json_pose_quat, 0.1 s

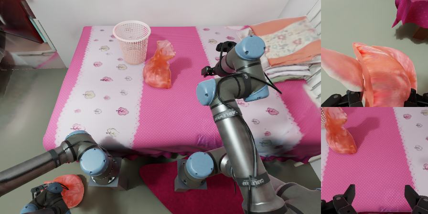R 371 -311 969, 50 1 -87, -2 -100 -2, 88. L -86 676 258, 41 23 -88, 41 -91 -5, 59. Camera -195 -45 1527, 56 -1 -83, 2 -100 3
{"right": {"position": [0.371, -0.311, 0.969], "rotation": [0.008, -0.966, 0.010, -0.258], "gripper": 0.088}, "left": {"position": [-0.086, 0.676, 0.258], "rotation": [0.074, -0.950, -0.198, -0.231], "gripper": 0.059}}

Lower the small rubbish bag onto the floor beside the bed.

{"left": {"position": [-0.106, 0.665, 0.301], "gripper": 0.087}}
